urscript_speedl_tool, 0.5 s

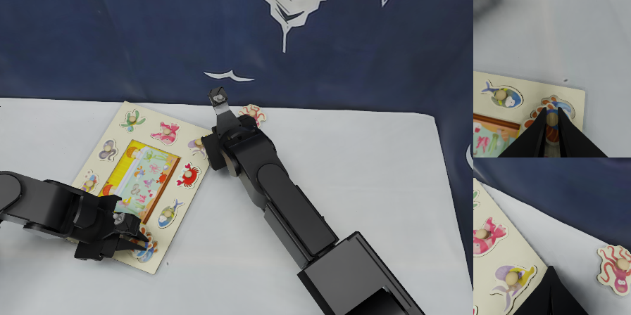R -36 726 444, -35 66 67, 89 0 46, 0. L -163 716 219, 65 75 -8, -20 7 -98, 12. Camera 747, 0 88 47, 100 0 0

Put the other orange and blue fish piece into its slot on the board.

speedl(in_tool([0.000, 0.001, 0.000, 0.00, 0.00, 0.00]), a=5) # right
rq_move(255) # right
speedl(in_tool([0.007, 0.008, 0.019, 0.00, 0.01, 0.02]), a=5) # left
rq_move(255) # left
